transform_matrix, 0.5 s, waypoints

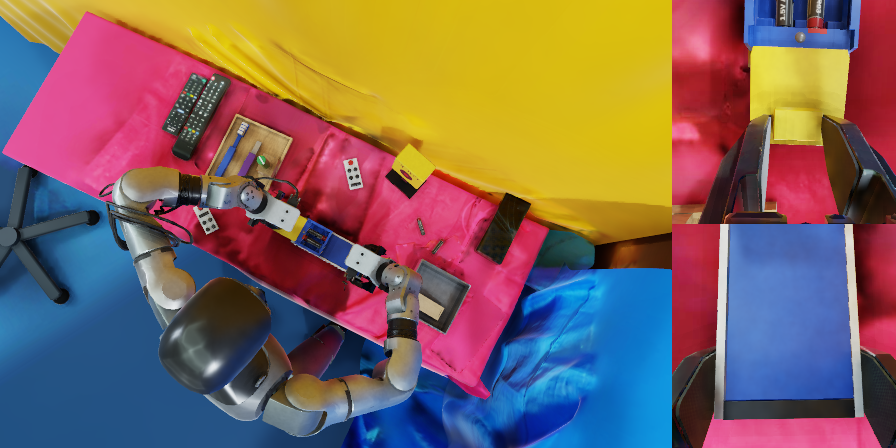R 266 -72 17, -11 58 -81, 99 16 -2, 66. L 234 117 55, 8 -44 -89, -98 -19 0, 28. Camera 184 -74 1131, 11 8 -99, 62 -78 0
right matrix: -0.115 0.987 -0.108 0.266 0.799 0.157 0.580 -0.072 0.590 -0.020 -0.807 0.017; gripper: 0.066
left matrix: 0.169 -0.982 0.084 0.234 -0.877 -0.189 -0.442 0.117 0.450 0.001 -0.893 0.055; gripper: 0.028

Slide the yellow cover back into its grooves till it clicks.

right matrix: -0.120 0.986 -0.113 0.266 0.795 0.163 0.584 -0.071 0.595 -0.020 -0.804 0.017; gripper: 0.026
left matrix: 0.153 -0.984 0.090 0.235 -0.869 -0.177 -0.462 0.109 0.471 -0.007 -0.882 0.059; gripper: 0.000
